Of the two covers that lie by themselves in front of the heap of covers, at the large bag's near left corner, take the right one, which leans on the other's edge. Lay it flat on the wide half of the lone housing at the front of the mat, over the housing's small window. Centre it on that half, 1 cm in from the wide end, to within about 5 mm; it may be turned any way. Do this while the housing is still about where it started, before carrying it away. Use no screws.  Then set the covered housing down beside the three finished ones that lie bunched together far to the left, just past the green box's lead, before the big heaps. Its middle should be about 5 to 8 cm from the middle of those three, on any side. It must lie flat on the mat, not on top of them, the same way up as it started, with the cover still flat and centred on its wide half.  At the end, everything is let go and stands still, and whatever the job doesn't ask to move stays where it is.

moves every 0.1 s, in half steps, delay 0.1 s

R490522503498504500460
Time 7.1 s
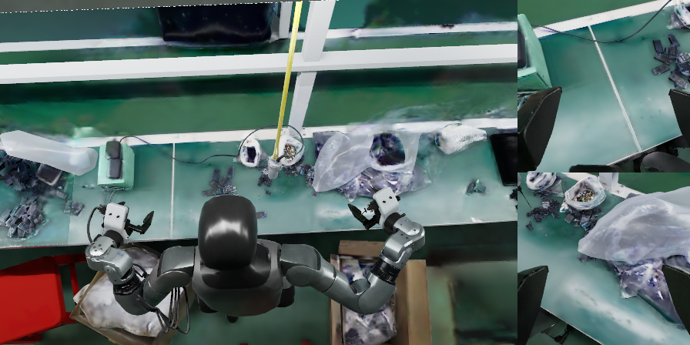C573 R575743312455559567585505553082e568726245 L420745303527557577595497469082e426744242

R482544505494508498460
R469564508490510495461
R465572510488510495480e485518487
R463576510488512495492e485520489
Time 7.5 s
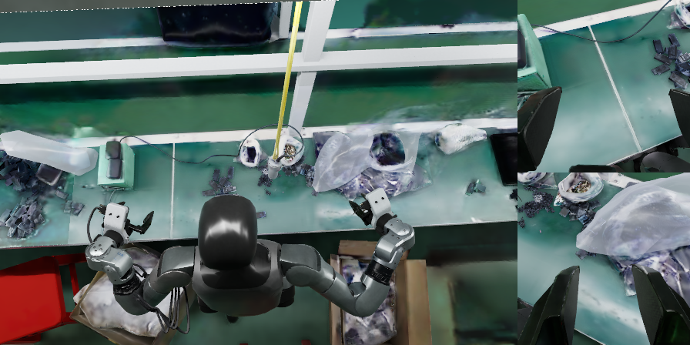C573 R572751312460562568588505547033e566729244 L420745303527557577595497469082e426744242

R472554506492508497500
R472556506492508497500
R471564508492510497500
R467578508490512495500
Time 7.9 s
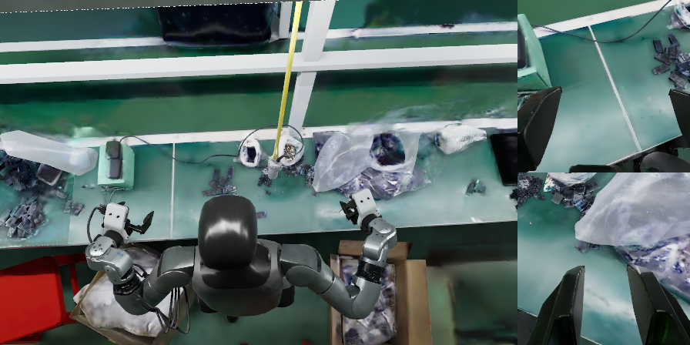C573 R568762314466566567591506540029e563732242 L420745303527557577595497469082e426744242

R476556506492506495500
R476554504492506495500
R476556506492506497500
R474558506492508497500
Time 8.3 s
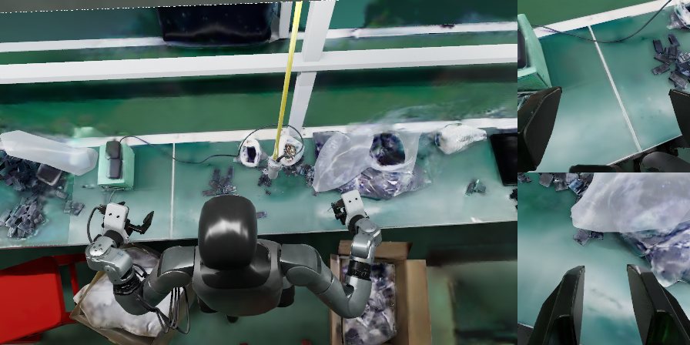C573 R564773314472570566594506534029e560736243 L420745303527557577595497469082e426744242

R478550505492506497500
R482542501492506497500
R484534503494502498500
R486528503496502498500
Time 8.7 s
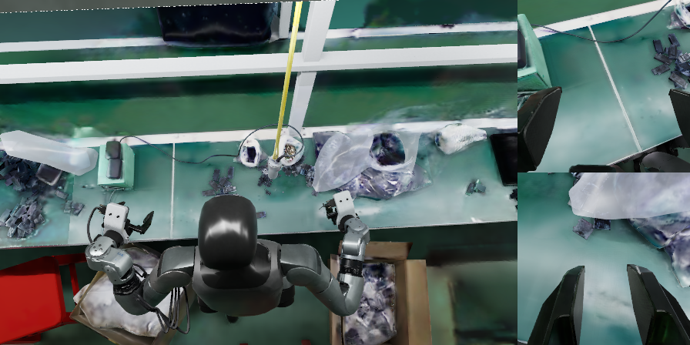C573 R561781315476573564596506529029e558740244 L420745303527557577595497469082e426744242

R488522503
R490518503498502500500
R490514503
R488514503
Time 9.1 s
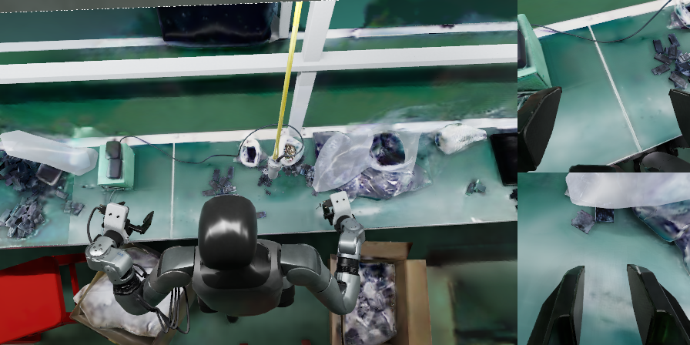C573 R560785315478575563596506527029e557742245 L420745303527557577595497469082e426744242

R488514503498500500500
R488512505
R490506503
R492504501
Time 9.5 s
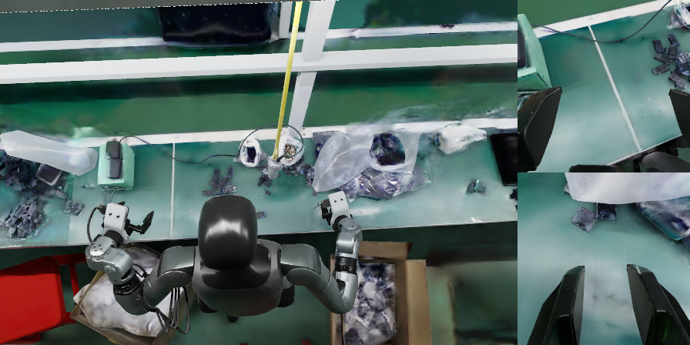C573 R559787315479575562596506526029e556742245 L420745303527557577595497469082e426744242

R494500504
R494500504
R492500503
R492500503
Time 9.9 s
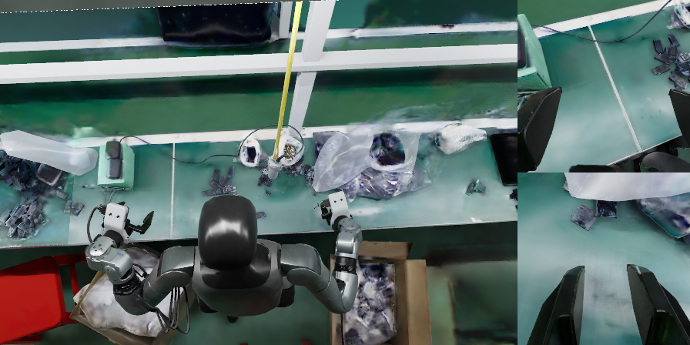C573 R559787315479575562597506525029e556743245 L420745303527557577595497469082e426744242

R494500502
R496498502
R496498502
hold
